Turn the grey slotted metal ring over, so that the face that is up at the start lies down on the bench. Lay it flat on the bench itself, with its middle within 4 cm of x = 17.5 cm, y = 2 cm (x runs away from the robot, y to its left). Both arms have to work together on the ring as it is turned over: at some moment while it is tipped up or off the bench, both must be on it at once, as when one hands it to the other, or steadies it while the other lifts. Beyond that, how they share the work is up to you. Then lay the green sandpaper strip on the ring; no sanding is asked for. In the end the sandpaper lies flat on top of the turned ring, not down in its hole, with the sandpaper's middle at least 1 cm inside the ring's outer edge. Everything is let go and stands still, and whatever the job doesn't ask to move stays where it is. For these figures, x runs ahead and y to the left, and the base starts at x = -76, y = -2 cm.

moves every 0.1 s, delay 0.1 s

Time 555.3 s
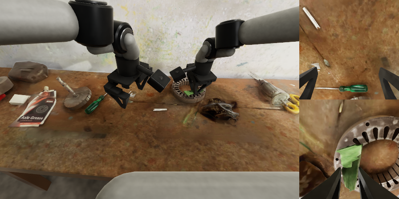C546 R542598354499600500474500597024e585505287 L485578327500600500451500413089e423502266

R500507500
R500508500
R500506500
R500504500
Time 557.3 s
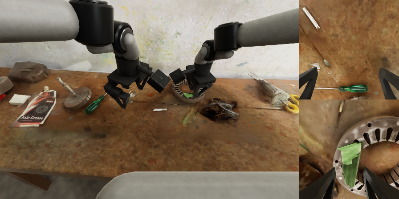C546 R542597353500600500473500596040e585504286 L485578327500600500451500413089e424501266

R509460489501501500540
R511460488501501500540
R512460485500501500536
R514460483500501500517
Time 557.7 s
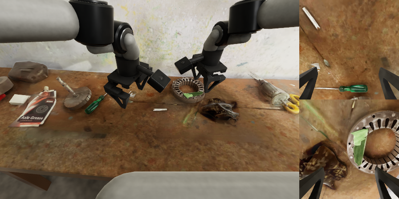C546 R545583349500600500473500596077e588497279 L485578327500600500451500413089e424501266

R509475489501501500507
R504490496
hold
R498501498
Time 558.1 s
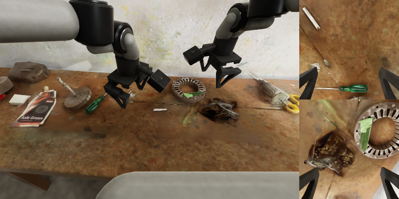C546 R549575346500600501474499597088e590493271 L485578327500600500451500413089e424501266

R498500499
hold
hold
hold
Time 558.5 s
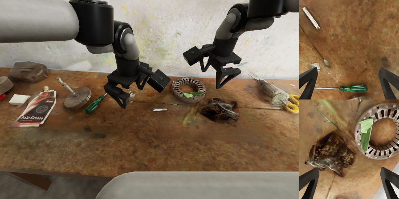C546 R549575346500600501474499597088e590493271 L485578327500600500451500413089e424501266

hold
hold
hold
hold
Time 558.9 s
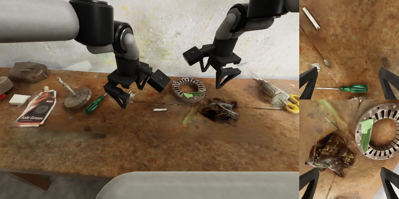C546 R549575346500600501474499597088e590493271 L485578327500600500451500413089e424501266

hold
hold
hold
hold
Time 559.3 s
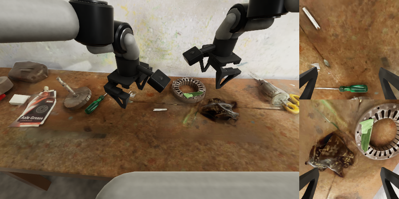C546 R548575345500600501474499597088e590493271 L485578327500600500451500413089e424501266

done
